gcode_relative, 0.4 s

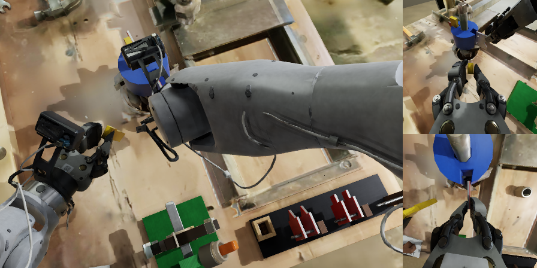R 530 17 112, 49 9 -87, 17 -99 -1, 5. L 487 147 133, 66 -65 -38, -70 -71 0, 12. Camera 223 42 798, 30 -9 -95, -29 -96 0

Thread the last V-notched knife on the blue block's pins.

T1 G91 G1 X10.6 Y1.8 Z0.2 A-0.2 B-0.2 C0.1 S0.0
T2 G91 G1 X0.0 Y0.0 Z0.0 A0.0 B0.0 C0.0 S0.0
